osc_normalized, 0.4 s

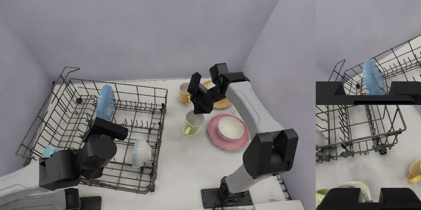R 315 -213 170, 18 57 -80, 92 -38 -6, 3. L 209 161 291, 98 -3 -21, -14 -82 -55, 23. Camera -105 -21 844, 57 -3 -82, -6 -100 0

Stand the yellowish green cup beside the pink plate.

[0.018, -0.022, -0.068, -0.013, -0.030, 0.036, 1.00, 0.000, 0.000, 0.000, 0.000, 0.000, 0.000, 0.40]
